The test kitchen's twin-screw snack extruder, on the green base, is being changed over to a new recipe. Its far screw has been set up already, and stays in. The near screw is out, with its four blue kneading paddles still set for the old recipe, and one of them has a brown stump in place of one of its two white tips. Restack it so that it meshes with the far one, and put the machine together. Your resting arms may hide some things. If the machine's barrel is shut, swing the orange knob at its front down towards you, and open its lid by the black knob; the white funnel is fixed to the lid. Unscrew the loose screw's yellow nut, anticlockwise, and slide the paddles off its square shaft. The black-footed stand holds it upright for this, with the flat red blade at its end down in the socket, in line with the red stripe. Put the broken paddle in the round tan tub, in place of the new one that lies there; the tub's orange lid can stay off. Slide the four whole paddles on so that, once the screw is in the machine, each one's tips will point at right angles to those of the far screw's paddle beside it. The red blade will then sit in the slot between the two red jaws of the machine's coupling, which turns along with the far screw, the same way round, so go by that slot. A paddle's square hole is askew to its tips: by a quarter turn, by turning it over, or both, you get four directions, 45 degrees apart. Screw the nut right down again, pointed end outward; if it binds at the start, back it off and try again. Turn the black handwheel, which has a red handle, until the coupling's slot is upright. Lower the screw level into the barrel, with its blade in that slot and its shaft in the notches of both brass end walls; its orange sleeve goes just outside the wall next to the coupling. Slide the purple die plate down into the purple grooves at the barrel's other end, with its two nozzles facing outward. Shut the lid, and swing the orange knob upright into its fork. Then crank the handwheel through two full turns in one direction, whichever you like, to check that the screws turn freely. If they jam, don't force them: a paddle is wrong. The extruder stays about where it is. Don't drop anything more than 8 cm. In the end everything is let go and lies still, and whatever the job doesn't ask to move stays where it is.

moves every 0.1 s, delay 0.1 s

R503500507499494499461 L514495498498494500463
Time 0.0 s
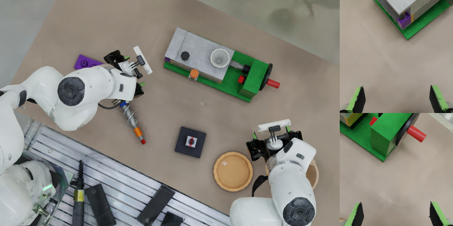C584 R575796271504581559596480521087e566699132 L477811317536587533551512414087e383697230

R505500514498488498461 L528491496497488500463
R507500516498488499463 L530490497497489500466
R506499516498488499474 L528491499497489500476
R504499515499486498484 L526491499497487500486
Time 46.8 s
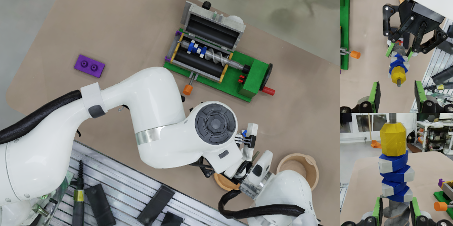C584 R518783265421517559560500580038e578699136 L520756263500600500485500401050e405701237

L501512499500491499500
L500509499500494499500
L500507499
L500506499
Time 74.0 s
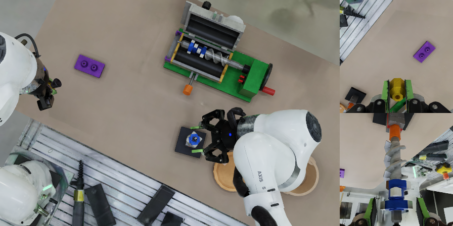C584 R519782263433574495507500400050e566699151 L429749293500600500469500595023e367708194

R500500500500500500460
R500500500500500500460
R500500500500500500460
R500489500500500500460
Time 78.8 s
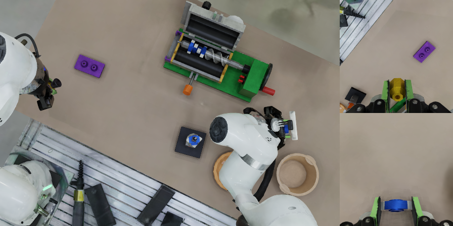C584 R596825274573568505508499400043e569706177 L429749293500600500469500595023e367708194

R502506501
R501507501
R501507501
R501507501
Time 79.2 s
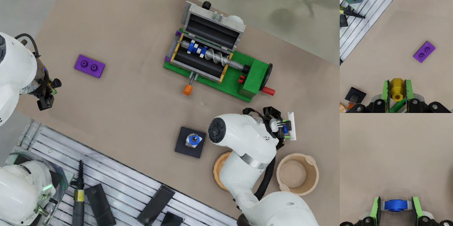C584 R596828274574567506508500400043e569707179 L429749293500600500469500595023e367708194

R500506501
R501503501
hold
hold
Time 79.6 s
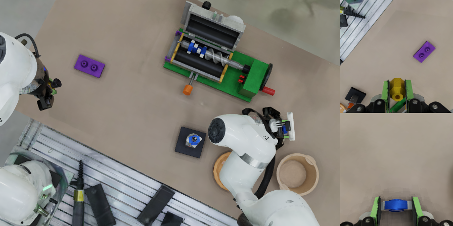C584 R597829274574567506508500400043e569708180 L429749293500600500469500595023e367708194

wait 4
R500501501500500500516
R500501500500500500516
R500500500500500500516
R500499500500500500509
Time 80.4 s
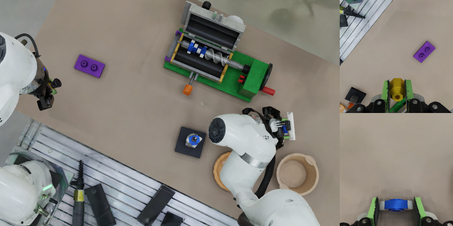C584 R597830274574567506508500400053e569708180 L429749293500600500469500595023e367708194

R496481500
R492467498499498500500
R486456496498492503500
R483459493497486505500
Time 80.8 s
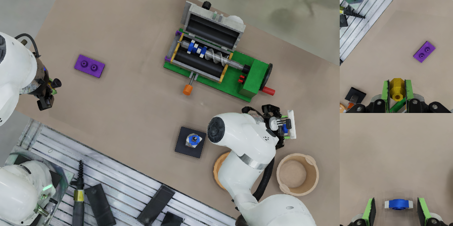C584 R594821275573568508511500401058e568706175 L429749293500600500469500595023e367708194

R484463491497482506500
R483462491497482506500
R479463491497481506500
R478464491497481505500
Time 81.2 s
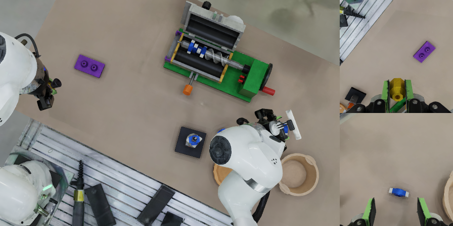C584 R587805273564573523536498407058e565700155 L429749293500600500469500595023e367708194

R476467490498481505500
R474468490499481504500
R472470490499481504500
R471472488499481503500
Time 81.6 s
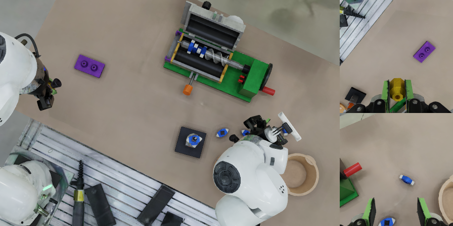C584 R576791271551577538561499421058e563699137 L429749293500600500469500595023e367708194

R468475488500480502500
R466476488501480502500
R467482487501482502500
R469485489501484501500
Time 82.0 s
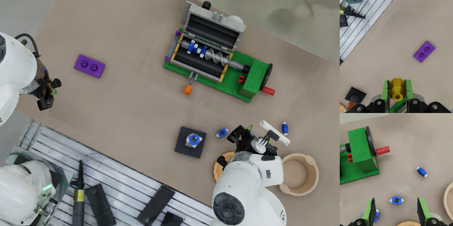C584 R562780267536578551581501442058e565700122 L429749293500600500469500595023e367708194

R477492492501488500500
R475494491502488500500
R472493490502485500500
R474494490502487501500
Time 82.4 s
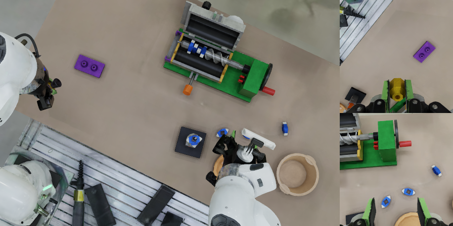C584 R551776264525577559591502459058e568702116 L429749293500600500469500595023e367708194

R476497490502488500500
R471499492503486499500
R473500491503488500500
R476500490504489499500
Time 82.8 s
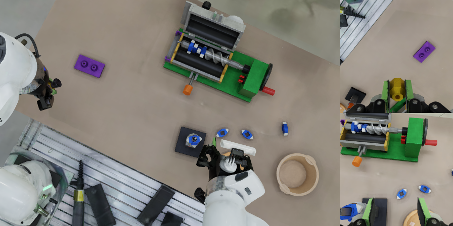C584 R538774260513574566597503478058e572704112 L429749293500600500469500595023e367708194

R476502492504488499500
R474505491504488499500
R488502494502494499500
R492501496502495499500
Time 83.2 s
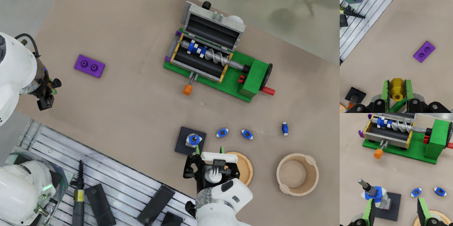C584 R529775257503571571600503493058e574705110 L429749293500600500469500595023e367708194

R489503496502495499500
R487505495502494499500
R491504497502496499500
R493502498502497500500
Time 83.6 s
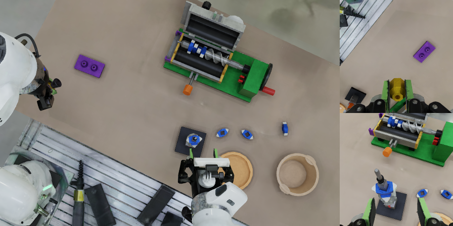C584 R524776256498569573600502501058e574705109 L429749293500600500469500595023e367708194

R494502498501497500500
R494503498501497499500
R494502498501497499500
R493503498502497499500
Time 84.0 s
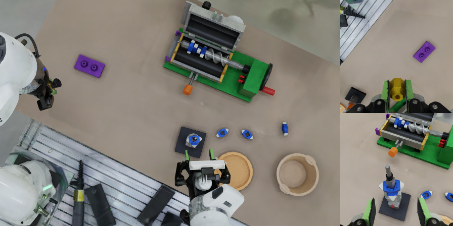C584 R521777255495567574600501505058e574705109 L429749293500600500469500595023e367708194

R497502499
Re502499502
Re504499502
hold
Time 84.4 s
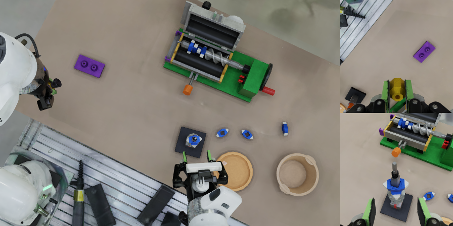C584 R520777254494566575600500508058e573705109 L429749293500600500469500595023e367708194

hold
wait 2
R499506508499499500500
R499511514
R499511515
